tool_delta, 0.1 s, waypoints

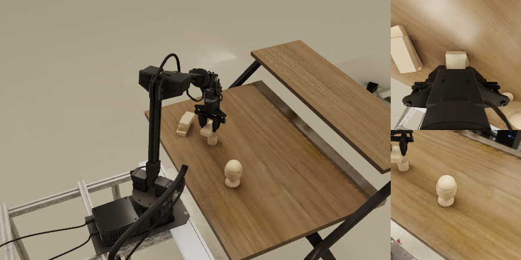R 41 806 988, 0 100 -1, 86 0 -50, 30. Camera 869, 0 64 77, 100 0 0

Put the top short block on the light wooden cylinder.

R501506501500501501489
